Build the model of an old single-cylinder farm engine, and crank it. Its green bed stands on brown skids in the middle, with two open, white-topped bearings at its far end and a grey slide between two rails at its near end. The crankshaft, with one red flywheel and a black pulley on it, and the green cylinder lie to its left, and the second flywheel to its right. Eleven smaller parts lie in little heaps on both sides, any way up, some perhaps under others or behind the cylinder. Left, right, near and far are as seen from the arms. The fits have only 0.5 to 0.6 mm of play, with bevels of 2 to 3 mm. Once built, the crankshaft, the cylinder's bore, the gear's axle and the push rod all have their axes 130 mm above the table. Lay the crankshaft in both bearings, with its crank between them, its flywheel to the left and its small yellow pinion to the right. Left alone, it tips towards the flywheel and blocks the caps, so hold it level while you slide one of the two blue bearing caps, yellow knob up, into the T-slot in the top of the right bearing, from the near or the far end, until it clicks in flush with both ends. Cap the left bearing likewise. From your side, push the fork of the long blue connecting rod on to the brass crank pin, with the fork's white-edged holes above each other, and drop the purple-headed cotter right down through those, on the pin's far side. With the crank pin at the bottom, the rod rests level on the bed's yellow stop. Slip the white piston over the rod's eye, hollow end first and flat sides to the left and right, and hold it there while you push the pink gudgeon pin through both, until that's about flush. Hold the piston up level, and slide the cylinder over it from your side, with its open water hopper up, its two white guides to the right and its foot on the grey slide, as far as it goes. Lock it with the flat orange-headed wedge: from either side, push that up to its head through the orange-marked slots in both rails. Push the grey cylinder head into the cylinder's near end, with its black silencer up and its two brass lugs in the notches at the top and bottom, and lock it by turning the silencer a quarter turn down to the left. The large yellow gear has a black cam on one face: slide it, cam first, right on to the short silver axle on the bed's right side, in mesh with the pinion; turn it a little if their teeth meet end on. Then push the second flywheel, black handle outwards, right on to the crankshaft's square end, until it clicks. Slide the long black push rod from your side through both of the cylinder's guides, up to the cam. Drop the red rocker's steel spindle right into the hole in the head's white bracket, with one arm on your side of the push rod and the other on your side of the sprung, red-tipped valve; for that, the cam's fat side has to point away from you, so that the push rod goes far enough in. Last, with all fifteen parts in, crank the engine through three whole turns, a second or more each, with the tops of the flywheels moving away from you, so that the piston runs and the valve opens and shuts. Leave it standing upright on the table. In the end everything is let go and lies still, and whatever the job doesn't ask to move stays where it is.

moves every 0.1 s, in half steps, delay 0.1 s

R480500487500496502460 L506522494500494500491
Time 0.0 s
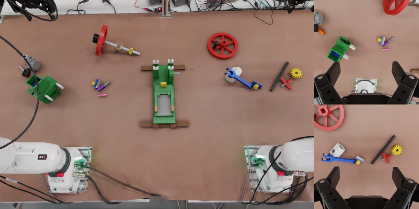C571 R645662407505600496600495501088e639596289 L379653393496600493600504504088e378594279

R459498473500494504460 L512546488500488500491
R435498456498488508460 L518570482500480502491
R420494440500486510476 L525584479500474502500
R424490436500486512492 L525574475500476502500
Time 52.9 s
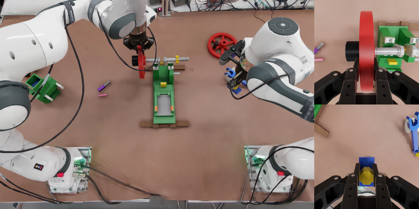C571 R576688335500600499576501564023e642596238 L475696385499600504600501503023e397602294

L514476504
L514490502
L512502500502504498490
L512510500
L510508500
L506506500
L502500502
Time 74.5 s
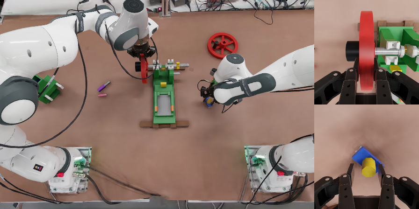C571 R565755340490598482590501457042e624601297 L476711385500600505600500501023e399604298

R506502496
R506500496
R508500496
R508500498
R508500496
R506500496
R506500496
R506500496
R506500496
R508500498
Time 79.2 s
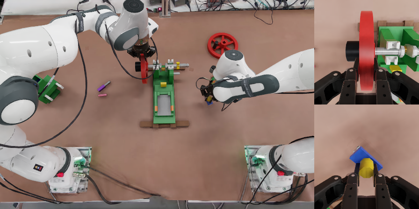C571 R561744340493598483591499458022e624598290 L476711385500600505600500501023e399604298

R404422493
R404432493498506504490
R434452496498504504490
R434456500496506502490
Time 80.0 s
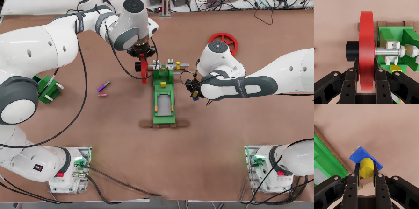C571 R538729340490598485587502451022e621598287 L476711385500600505600500501023e399604298

R421470518494512500490
R411466522494514500490
R401462527494518500490
R399460531496520500490
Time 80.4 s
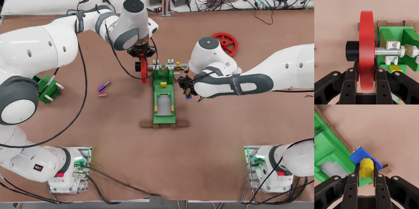C571 R528725342489598486583501445022e619599290 L476711385500600505600500501023e399604298

R415468530496518500490
R421472534496520498490
R425474538496522498490
R437478550498520498490
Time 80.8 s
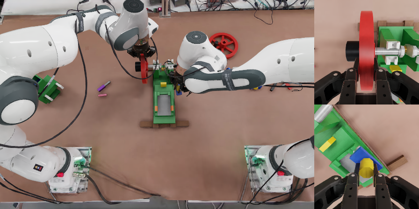C571 R517721346488599488577501436022e615603295 L476711385500600505600500501023e399604298

R446482559498516498490
R464488561496510498490
R476492559496504498490
R485494544
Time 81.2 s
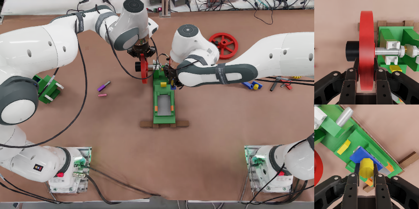C571 R512719354488599489572501430022e612606300 L476711385500600505600500501023e399604298

R487494538
R487492532
R489490526
R489488526
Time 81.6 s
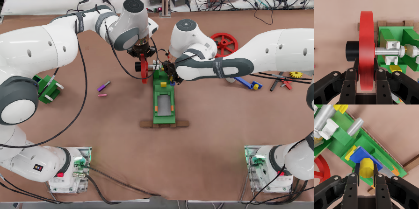C571 R511720358489599489571500430022e611608303 L476711385500600505600500501023e399604298

R491490524
R491490524
R491490524
R491490526
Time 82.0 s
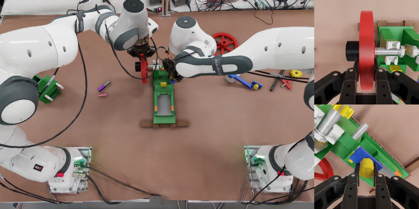C571 R511719361489599489571500429022e610609305 L476711385500600505600500501023e399604298

R489492522
R490492516
R490492510496496502490
R492490506496496502490
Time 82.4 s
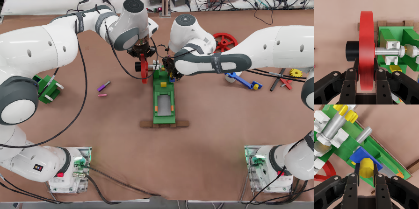C571 R511720363489599489570500429022e610610306 L476711385500600505600500501023e399604298

R494490506
R494488506
R494488506
R494488506498494502490
R492490504498494502490
R494490504498494502490
R494490504498494502490
R494490506498494502490
R494490506
R494490506
R492488506496494502490
R492486508496494502490
R492490512496494502490
R492496516496494502490
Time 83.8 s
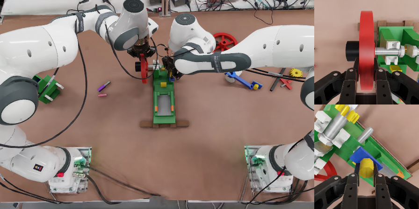C571 R511719364489599489570500429022e609611306 L476711385500600505600500501023e399604298

R494502518496494502490
R493506520496494502490
R493506520496494502490
R493504520496494502490
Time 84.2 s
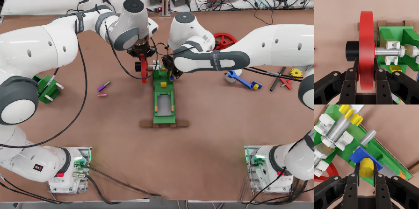C571 R511720366489599488570500429022e609612307 L476711385500600505600500501023e399604298

R494500516
R494496512
R496496508
R498496506
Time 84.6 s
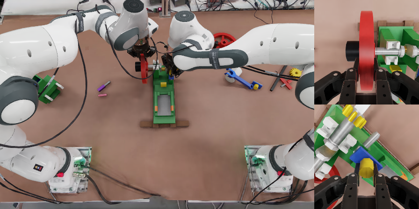C571 R510721367488599488570499429022e608613309 L476711385500600505600500502023e399604298

R498496504
R498496504
R498496504
R498496504
R498496504
R496496504
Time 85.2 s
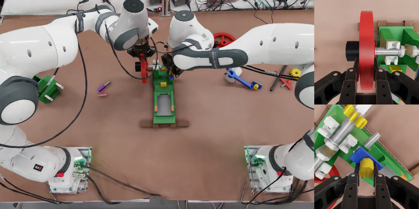C571 R510720367489598487572499430022e608613309 L476711385500600505600500502023e399604298

R498498504
hold
hold
hold
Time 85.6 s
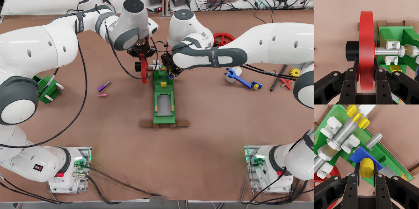C571 R510720368489598487572499431022e608614309 L476711385500600505600500502023e399604298

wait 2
R500498504
R500498508
R500498512
R498500514
R498502516502502500490
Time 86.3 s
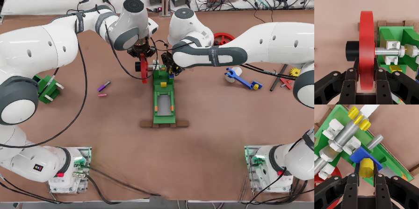C571 R510720369488598487572499431022e608614310 L476711385500600505600500502023e399604298

R498502516
R498502512
R500502508
R500502506
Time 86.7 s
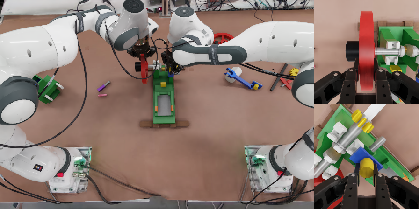C571 R510720371488598487572499430022e608615311 L476711385500600505600500502023e399604298

R500502504
R500502504
R500502504
R500502504
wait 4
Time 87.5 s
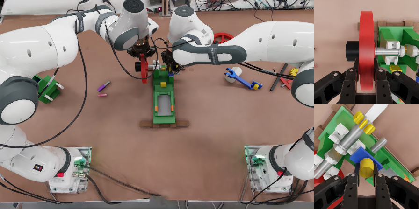C571 R510720371488598487572500431022e608615311 L476711385500600505600500502023e399604298

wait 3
R500502502
R500502506
R500502512
R499502520
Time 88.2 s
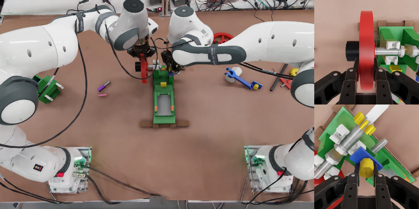C571 R510720372488599488572500431022e607615311 L476711385500600505600500502023e399604298

R499502528
R499502536
R499502544
R499502552
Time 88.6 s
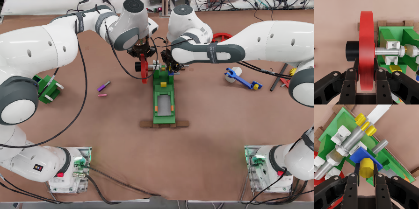C571 R510720372490598486572498431022e607616312 L476711385500600505600500502023e399604298

R499504556506500502490
R498504562506500504490
R498504566508500504490
R498504570508500506490
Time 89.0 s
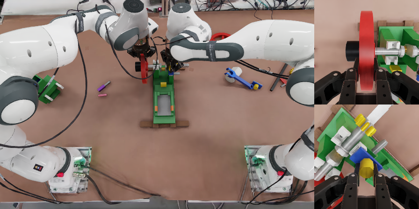C571 R510720373491598484572495431022e606618313 L476711385500600505600500502023e399604298

R496504574510500506490
R496506578510500506490
R496506582512500508490
R496506586512500508490
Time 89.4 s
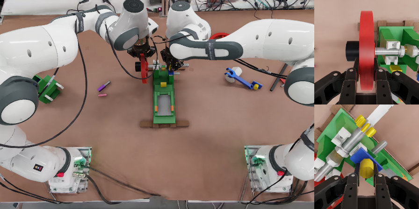C571 R510719373492598483572494431022e606618313 L476711385500600505600500502023e399604298

R496506580512500508490
R496506576514500508490
R496506576514500508490
R496506576514500508490
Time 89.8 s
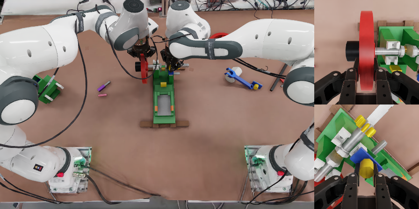C571 R510719373492598482572493431022e605619314 L476711385500600505600500502023e399604298

R496506576514500508490
R496506576514500510490
R496506576514500510490
R496506576514500510490
R496506576514500510490
R496506576514500510490
R496506576514500510490
R496506576514500510490
R496506576514500510490
R496506576514500510490
R496506576514500510490
R500500500500500500490
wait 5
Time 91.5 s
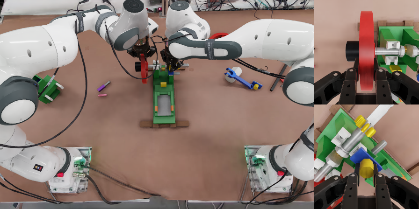C571 R510719373493598482572493431022e605618313 L476711385500600505600500502023e399604298

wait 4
R500502502508500502490
R500504502516500502490
R500506504526500503490
R500510504532498503490
R500508512526502501490
R500506514516506498490
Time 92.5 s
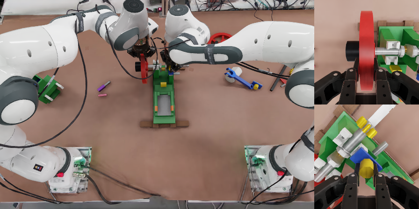C571 R510720374494599492573499432022e605617311 L476711385500600505600500502023e399604298

R500502518506506500490
R499502520500502500490
R501502520500500504490
R501502520500496508490
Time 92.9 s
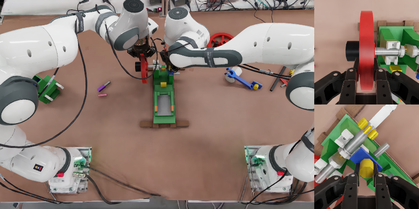C571 R510720374495600493573499431022e605616310 L476711385500600505600500502023e399604298

R501502520504496508490
R501502520506496510490
R501502520504498506490
R501502520500500504490
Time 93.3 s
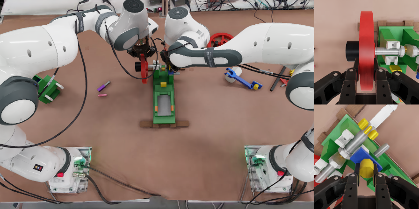C571 R510720374494600493573499431022e605616310 L476711385500600505600500502023e399604298

R502502518
R500502518
R500502516
R500502514
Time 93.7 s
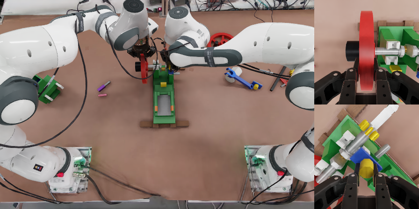C571 R510720375494600493573500431022e605616310 L476711385500600505600500502023e399604298

R500502512
R500502512
R500502508
R500502506
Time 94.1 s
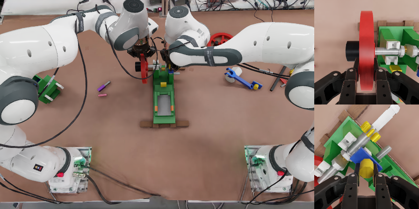C571 R510720376494600493572500431022e605616310 L476711385500600505600500502023e399604298

R500502506
R500502506
R500502504
R500502504
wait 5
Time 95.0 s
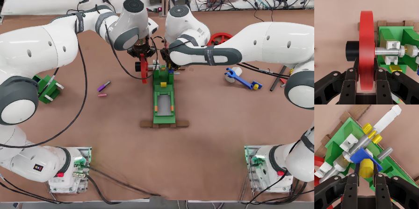C571 R510720377493600494573501431022e605617311 L476711385500600505600500502023e399604298

R500502496
R500502494
R500502494
R500502498
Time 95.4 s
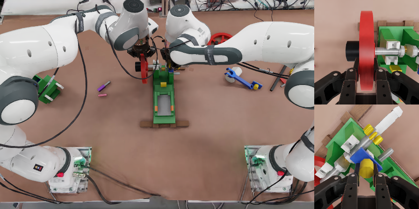C571 R510720377493600494573501432022e605617311 L476711385500600505600500502023e399604298

R500502502
R500502508
R500502512
R500502514
R500502514
R500502512
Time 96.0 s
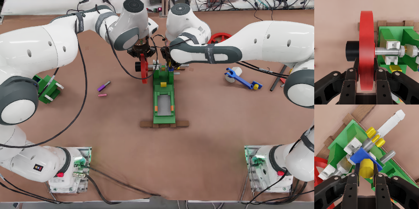C571 R510720380492599494573502431022e605618312 L476711385500600505600500502023e399604298

R500502512
R500502510
R500502514
R500502516
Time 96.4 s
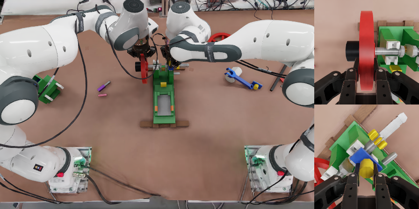C571 R510720380492599493573501432022e605618313 L476711385500600505600500502023e399604298

R499502520
R499502520
R499502520
R500502518
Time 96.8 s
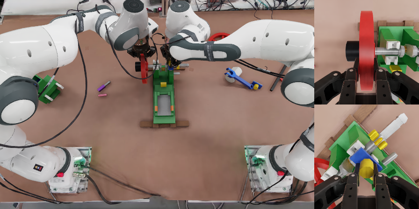C571 R510720381493599492573500432022e605619313 L476711385500600505600500502023e399604298

R500502518
R500502518
R500502516
R500502516
R500502516
R500502516
R500502516
R500502516
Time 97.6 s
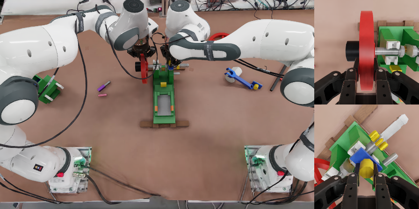C571 R510720381493599492573500432022e604620314 L476711385500600505600500502023e399604298

R500502514
R500502514
R500502514
R500502514
R500502514
R500502514
R500502512
R500502512
R500502512
R500502512
R500502512
R500502512
R500502512
R500502510
R500502508
R500502512
R500502516
R500502516
R500502516
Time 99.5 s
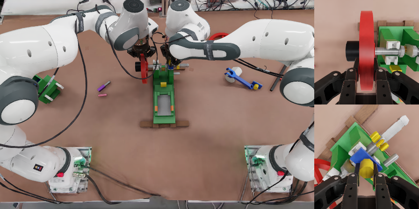C571 R510720382492599492573500432022e604620314 L476711385500600505600500502023e399604298

R500502514
R500502512
R500502510
R500502508
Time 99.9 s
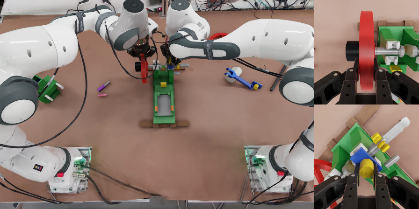C571 R510720383492599492573500432022e604620314 L476711385500600505600500502023e399604298

R500502508
R500502508
R500502508
R500502508
R500502506
R500502506
R500502504
R500502504
hold
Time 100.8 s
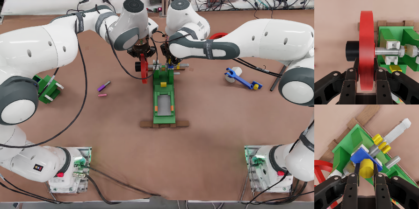C571 R510720383492599492573500432022e604620314 L476711385500600505600500502023e399604298

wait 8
R500502502500502500514 L500500502500500502520
R500502502500502500513 L500500502500500502520
R500502502500502500513 L500500500500500502520
R498502500500502500507 L496500504502500502511
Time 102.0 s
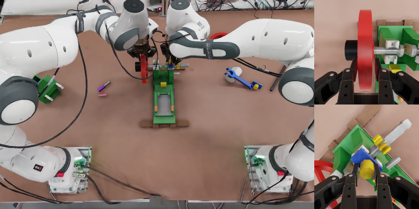C571 R511720385492599493572501431035e604621315 L478711383500600504600499501043e400604297

R494500490 L488498512
R492500484 L480498517
R492500484 L479498519
R492500484 L479498519
R492500484 L479498519
R492500484 L479498519
R492500484 L479498519
R492500484 L480498517
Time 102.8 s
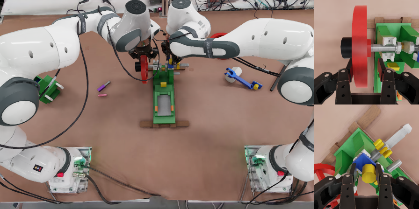C571 R511720386492599493572501431035e604621315 L478711383500600504600499501043e400604297

R492500484 L484496516
R494500486 L488496512
R496500488 L492498510
R498500490 L492498508
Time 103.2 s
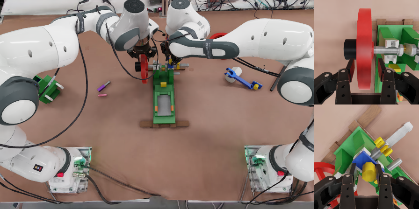C571 R510720385492599493573501431035e604621315 L477711384500600504600500502043e400604298

R500500492 L492496508
R502500494 L492496508
R502500494 L492498508
R504500496 L492498508
R504500496 L492498508
R504500496 L492496508
R504500496 L492496508
R504500496 L492498508
R504500496 L494498508
